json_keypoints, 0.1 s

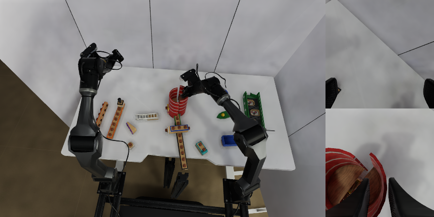R 436 -34 165, 42 37 -83, 67 -74 0, 21. L 434 321 329, 69 -2 -73, 48 -74 47, 99. Camera -149 49 993, 49 3 -87, 7 -100 1
{"right": {"points": [386.1, -79.0, 265.0, 422.3, -19.2, 165.4, 449.7, -49.3, 165.6]}, "left": {"points": [351.6, 322.7, 416.0, 462.5, 276.4, 356.9, 405.6, 364.8, 300.9]}}

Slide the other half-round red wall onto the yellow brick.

{"right": {"points": [386.3, -82.5, 263.1, 427.1, -19.6, 167.1, 454.6, -51.5, 167.1]}, "left": {"points": [351.6, 322.6, 415.9, 462.7, 276.0, 357.0, 405.5, 364.9, 300.6]}}
